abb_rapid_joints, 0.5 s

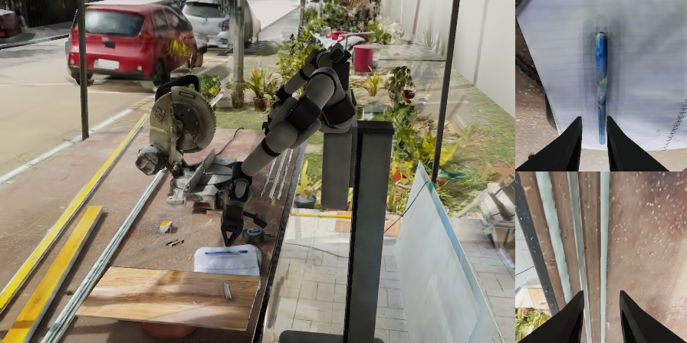R joints -70 78 -98 -64 -4 -19 -42, 271 -585 129, 0 -14 -99, 100 -1 1, 29. L joints -63 72 -94 -104 -66 -22 -30, 317 299 59, 19 3 -98, -20 98 -1, 20. Camera 12 1789 853, 13 -93 -34, -99 -14 0
T_ROB_R: MoveAbsJ [-70.0,78.4,-98.0,-64.2,-3.7,-19.4,-42.0], vmax, fine, tool0;
T_ROB_R: g_MoveTo 29.3;
T_ROB_L: MoveAbsJ [-62.6,72.2,-93.7,-104.0,-65.6,-22.2,-30.3], vmax, fine, tool0;
T_ROB_L: g_MoveTo 20.1;

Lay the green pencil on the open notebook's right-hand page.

T_ROB_R: g_MoveTo 29.9;
T_ROB_L: MoveAbsJ [-66.6,71.6,-93.3,-106.4,-61.2,-29.6,-35.5], vmax, fine, tool0;
T_ROB_L: g_MoveTo 22.2;
